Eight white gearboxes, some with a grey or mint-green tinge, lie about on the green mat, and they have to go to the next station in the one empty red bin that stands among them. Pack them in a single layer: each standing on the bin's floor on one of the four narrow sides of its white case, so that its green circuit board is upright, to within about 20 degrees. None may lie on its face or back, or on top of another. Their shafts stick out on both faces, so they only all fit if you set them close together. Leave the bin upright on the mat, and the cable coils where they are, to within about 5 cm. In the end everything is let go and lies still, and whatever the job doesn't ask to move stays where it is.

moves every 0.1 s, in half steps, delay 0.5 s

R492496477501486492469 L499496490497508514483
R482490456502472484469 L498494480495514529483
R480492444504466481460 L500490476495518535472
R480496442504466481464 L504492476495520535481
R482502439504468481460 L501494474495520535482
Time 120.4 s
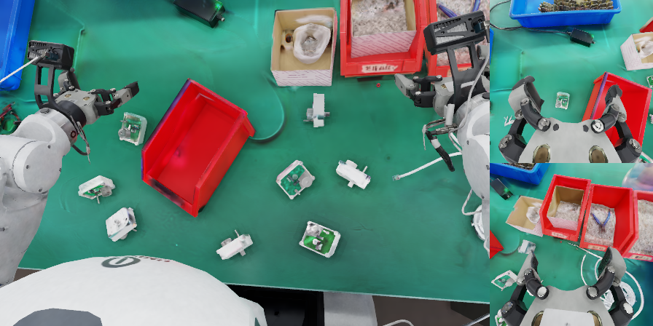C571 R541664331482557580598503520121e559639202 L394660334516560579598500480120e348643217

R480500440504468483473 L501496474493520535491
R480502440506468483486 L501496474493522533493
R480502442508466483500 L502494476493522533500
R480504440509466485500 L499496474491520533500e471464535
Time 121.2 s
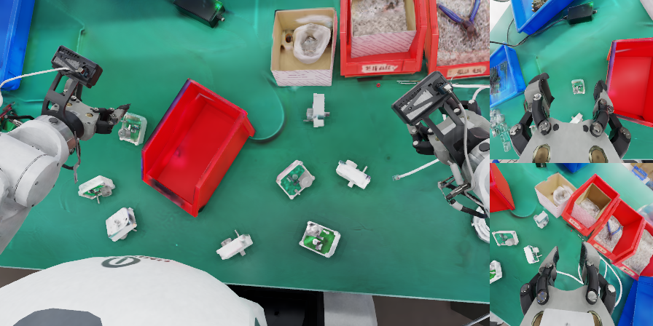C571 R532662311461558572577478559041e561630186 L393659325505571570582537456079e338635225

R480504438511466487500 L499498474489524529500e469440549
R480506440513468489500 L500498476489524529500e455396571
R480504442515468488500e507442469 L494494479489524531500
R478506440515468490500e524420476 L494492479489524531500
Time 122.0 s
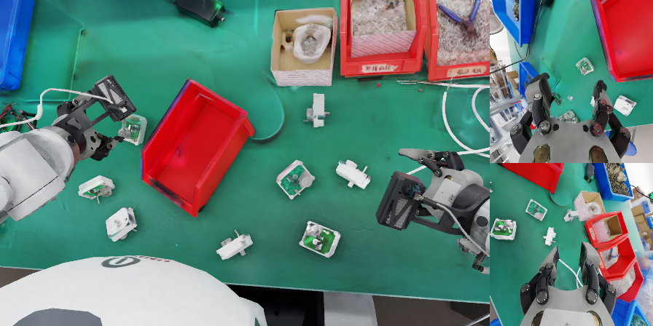C571 R523662287441555559535452581041e558620171 L393659313493581558542555427078e329616241

R481536448517468492500 L498494478486528525500
R479542452518468494500 L496494480486528525500
R480546458520468494500 L498498476484526524500e523440534
R480552464518468496500e510518517 L498498478484528524500
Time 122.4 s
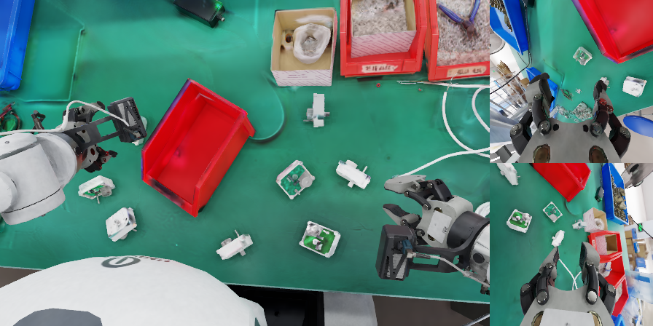C571 R518663276432553550512440579041e561608168 L392659308486585551517553417078e327597253

R481552468518470498500e510524521 L496500478482528524500
R484552479522472498500 L498504476482528522500
R486556481522470498500 L496504480482528522500
R488556485522470500500 L496506476480526520500e528462523
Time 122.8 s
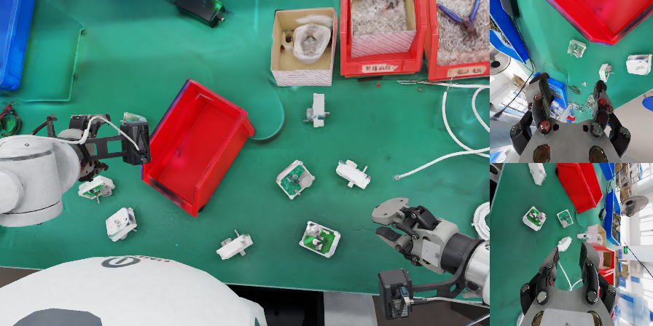C571 R514670266424550541490429569041e563604168 L392659302480588544491543410078e330585261

R489556487522472500500 L496506478482526520500
R491546493518478500500 L496506480482528518500
R496534496512484501500 L498510478478528518500e534464523
R496530500512486501500 L498512478477528516500e541458524
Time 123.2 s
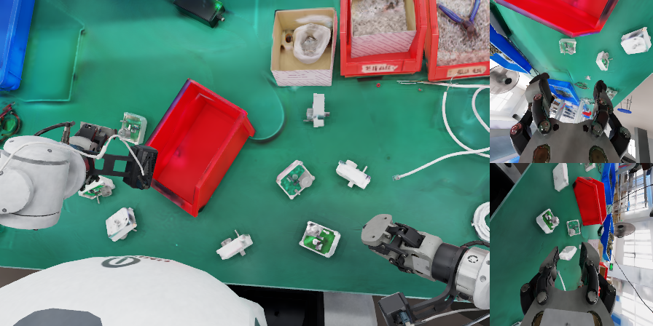C571 R509682260416546530473418551041e566608175 L392660296473590536464525410078e336576267

R496530498512486501500 L494510484480528518500
R496522500510490501500 L492514483477526516500
R498516502508492499500 L496516482477528514500
R498514500506494501500 L496518480477528514500e546466522
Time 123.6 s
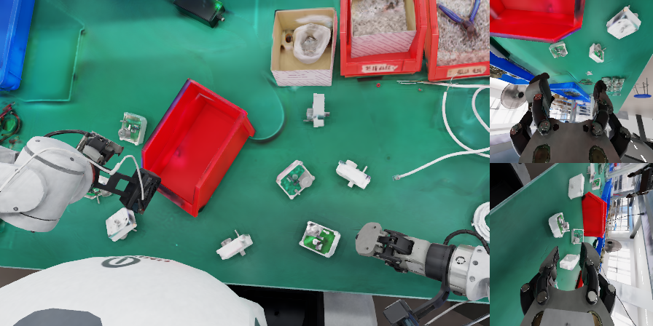C571 R508691257412542522467412535041e569613182 L392663291468591527445506417078e341571272

R498514500506494501500 L498520478475526515500e555462523
R498516500506494501500 L493516489477528514500
R496514500506494501500 L495518486475528513500
R496514500506494501500 L494522484475526511500e538492516
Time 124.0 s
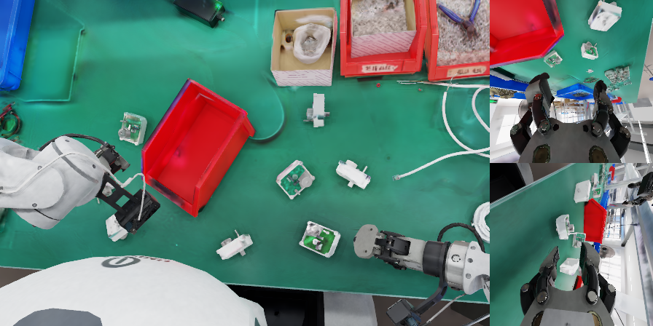C571 R507696257410541518464410525041e569618186 L391665287463591520429486431078e348566276

R496514500506492501500 L497524486475526511500e562470518
R498510500 L493520491475526511500
L491520491473526511500
L489518495475528511500e609450505
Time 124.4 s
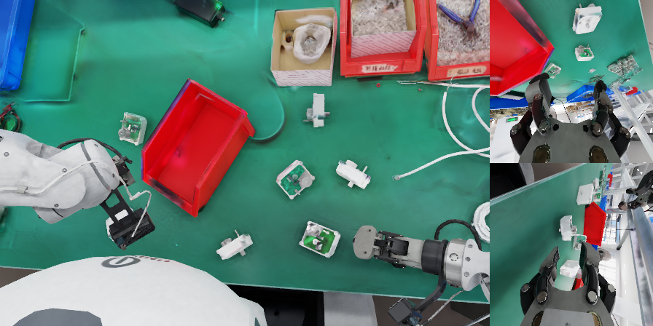C571 R507699257409539515464409520041e568621188 L391669283458590512419468451078e357561280

L490518497475528511500e595472503
L490520497475526509500
L492522497473526507500
L493524491470524505500e547514507
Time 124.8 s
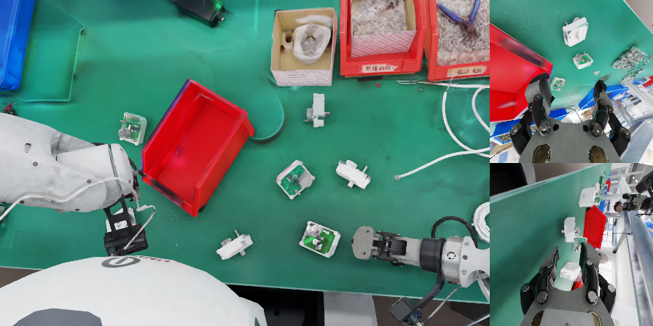C571 R507700257409538513464408516041e567623189 L391675279455589502414456475078e370557283

L495526490472524505500e559512504
L495526494472524505500
Re506492503 L495526494470524503500
Re506492503 L495526494470524501500e568516497
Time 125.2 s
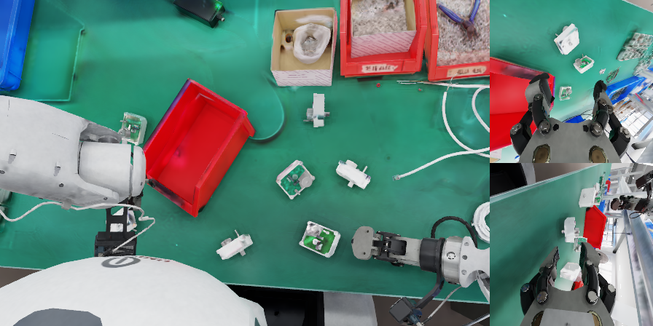C571 R506700257409538513464408516041e567623189 L390678278450587496413450499078e385553284

L493526495470524501500e566520495
L492524501472524503500
L494526497472522501500
L496528496470524499500
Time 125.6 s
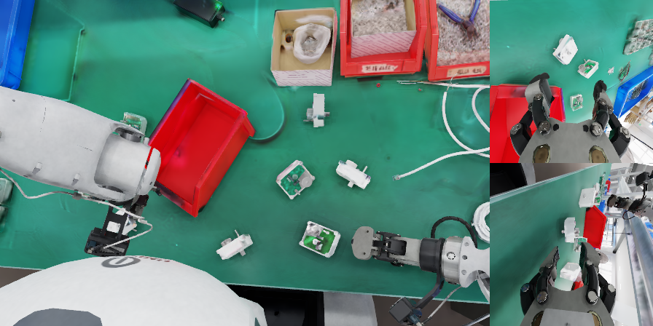C571 R506701257408538513464408516041e567623189 L389683276447583487417451525078e395556285

L496528496468522497500e497544514
L498528496468522497500e487546515
L499528494467520495500
L502518496481510496500
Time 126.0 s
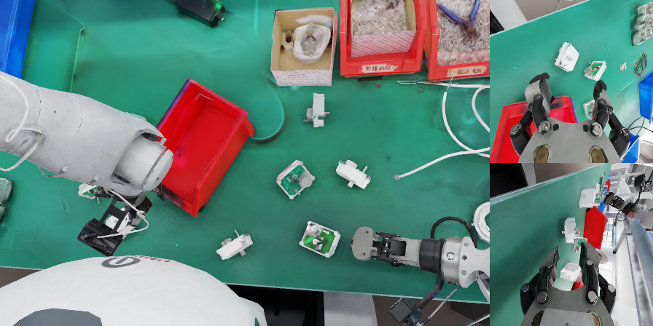C571 R506701257408538513464408516041e568623190 L389688274443580478423459550078e405561285

L498516500486510497500
L498516498480512496500e485532510
L498518496480512496500e481534510
L502514496490504497500
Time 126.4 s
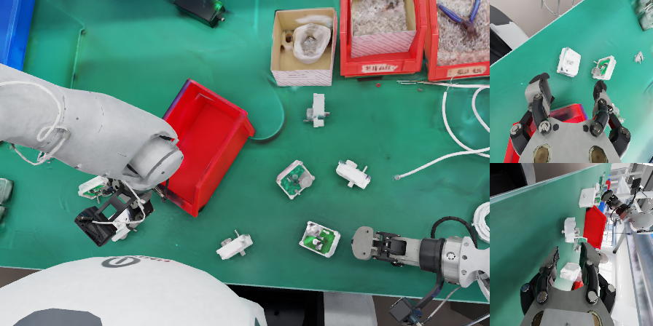C571 R506701257408538513464408516041e568623190 L388694273440574469434478572078e406569287

L502512496490506497500
L500512498486508497500
L500514498484510498500e486528505
L500514500483510496500e482530506
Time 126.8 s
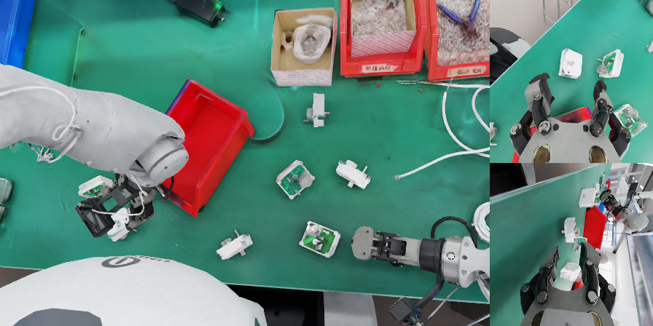C571 R506701257408538513464408516041e568623190 L387696273439571465439487578078e405574288

L502510496489504495500
L500504498
hold
hold
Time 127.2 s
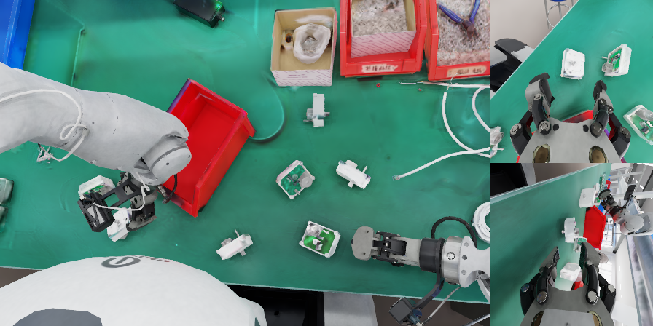C571 R506701257408538513464408516041e568623190 L387699272438569462445496583078e404579289

R477510506 L487516493
R453522515502500502500 L474530484500500502500
R445522513 L466536479
R453518511 L466536479
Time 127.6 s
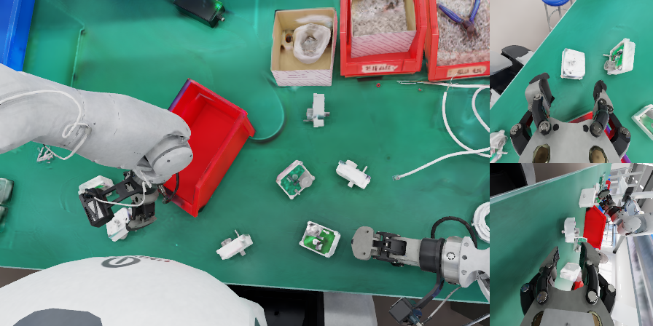C571 R506701257408538513464408516041e568623190 L387700272439568460446501584078e402582290

R472510505500500500460e499508510 L470530483
R486504501500500500460e507496511 L474526484
R498500498500498500473 L485516491500500500486
R500500498500498500480 L491506495500500502486
R500472500498506502480 L496502498500500502460
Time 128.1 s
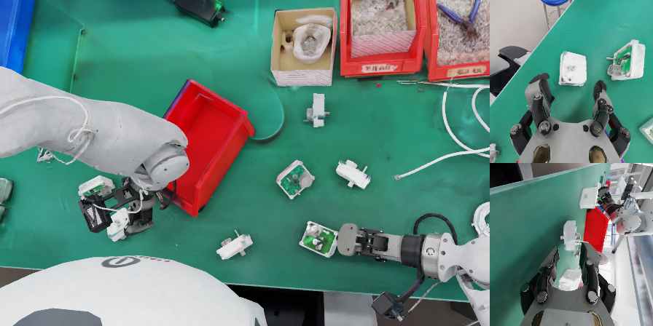C571 R498705259408538514465408515041e565628191 L382706269438568460446501584078e401586290

R500442500496512504480 L496502498500500500460e488504501
R498428498493518509490 L498502500500500500460e488504501
R496428496491522511490 L498502500500500500460
R495438494491520509490e522438482 L498502500500500500460
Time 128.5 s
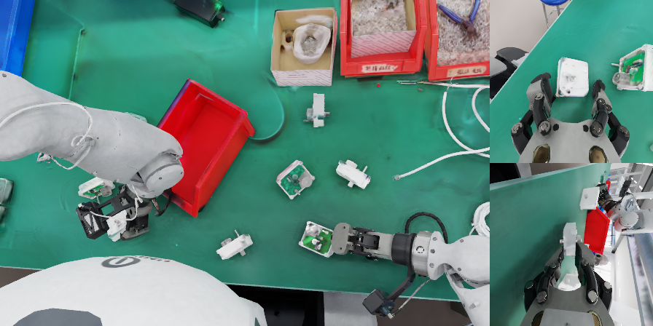C571 R496705259408537514465408515021e565628192 L379709267438568460446501584070e399589290

R488440501489518509490e519446486 L498494502508496497490
R481436508487520509490 L498484504514494495490
R481440510489520509490 L499480506511494493490
R474446517489520511490 L503482506515490490490
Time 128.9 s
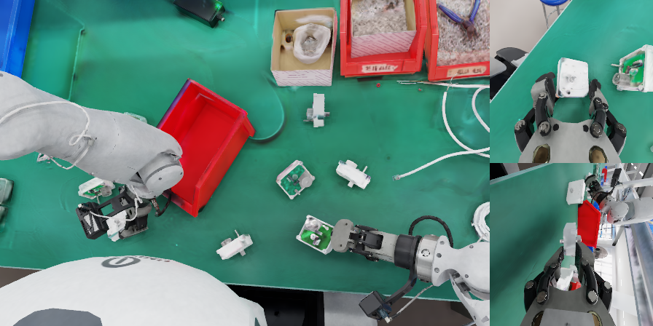C571 R496694261409534523471407522021e568620188 L379710267438567460446501584060e398589290

R465448528485520512490 L503486508521486490490
R468456525489516509490 L501488506517488490490
R465462530489516507490 L501488506519488488490
R458466538483520508490 L503488508525484487490
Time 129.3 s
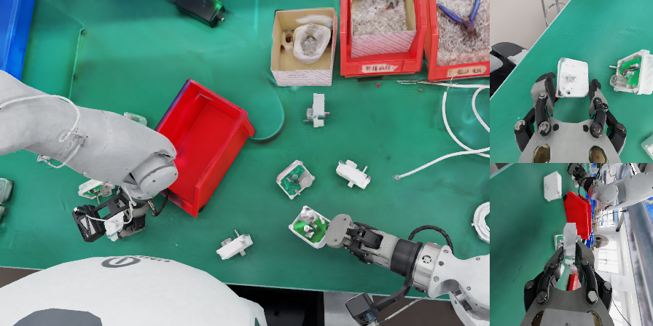C571 R494681263411530534481407532021e571611184 L378708267441571462444497583060e396586291

R466470525491512507490 L502490504515490492490
R465476528491512507490 L502490504517490490490
R458482538482518506490 L503490510525486485490
R446474546482518506490 L499488508527482485490
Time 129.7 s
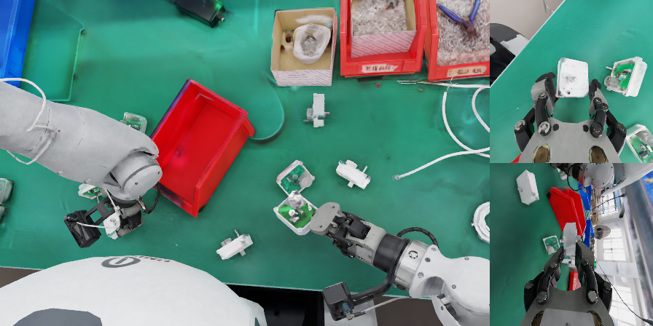C571 R487672269415529545493411545021e569610181 L379706269451581469436490576060e389578291

R446476546482516506490e487556527 L499488508529482485490
R446480548480516506490e477568530 L500490504528482483490
R444482548478518504490 L500490504526482483490
R445482550478518502490 L498492504527482485490
